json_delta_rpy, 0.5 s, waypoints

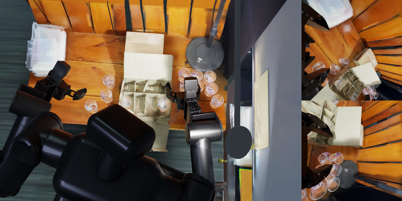R 440 -56 106, 60 42 -68, 49 -87 -9, 65. L 271 327 161, 55 -16 -82, -28 -96 0, 82. Camera 14 -108 1620, 20 8 -98, 39 -92 0

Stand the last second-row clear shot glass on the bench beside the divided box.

{"right": {"position": {"x": 3.5, "y": -178.3, "z": -4.0}, "rotation": {"roll": -5.8, "pitch": -1.0, "yaw": -13.7}}}
